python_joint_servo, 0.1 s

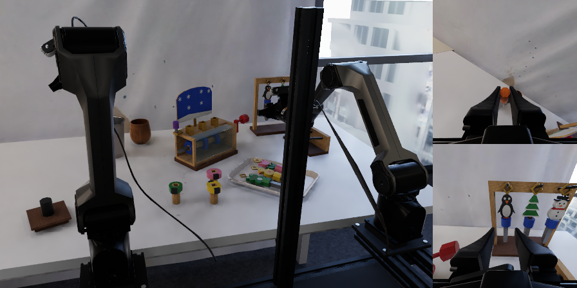R joints -2 135 -79 3 -46 -2, 622 -249 127, 99 4 -10, 4 -100 1, 39. L joints 6 81 -57 -18 -2 -12, 444 373 312, 93 19 -32, 31 -86 41, 18. Camera -578 232 528, 90 -20 -40, -22 -98 0
right.servo_j([-0.037, 2.355, -1.373, 0.061, -0.801, -0.042])
right.gripper.move(0.039)
left.servo_j([0.103, 1.413, -0.993, -0.315, -0.042, -0.211])
left.gripper.move(0.018)

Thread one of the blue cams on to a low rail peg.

left.servo_j([0.149, 1.407, -0.964, -0.437, 0.146, -0.395])
left.gripper.move(0.000)
